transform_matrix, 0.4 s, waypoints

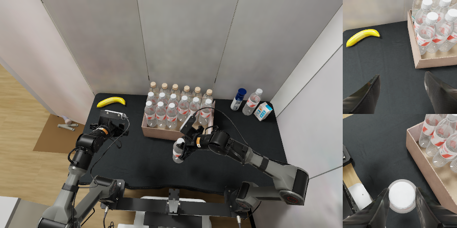R 170 -19 292, 30 54 -79, 87 -49 -1, 31. L 238 278 294, 71 -9 -70, -14 -99 -2, 61. Camera -163 2 1057, 53 4 -85, 6 -100 0
right matrix: 0.394 0.870 0.297 0.170 0.680 -0.493 0.543 -0.019 0.619 -0.012 -0.786 0.292; gripper: 0.031
left matrix: 0.692 -0.144 0.708 0.238 -0.114 -0.989 -0.090 0.278 0.713 -0.019 -0.701 0.294; gripper: 0.061

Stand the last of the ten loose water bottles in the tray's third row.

right matrix: 0.501 0.705 0.502 0.303 0.509 -0.710 0.487 -0.044 0.699 0.011 -0.715 0.386; gripper: 0.000
left matrix: 0.700 -0.145 0.699 0.237 -0.110 -0.989 -0.095 0.276 0.705 -0.010 -0.709 0.288; gripper: 0.062
